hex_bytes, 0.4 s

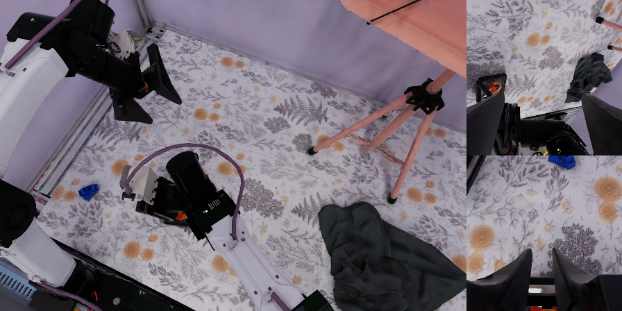R -199 680 161, -89 45 8, 10 2 99, 24. L -154 551 341, 55 83 15, 80 -56 19, 83. Camera 760, 0 92 38, 100 0 0

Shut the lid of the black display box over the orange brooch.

6707DB6828157E2810B89800800800800800800004
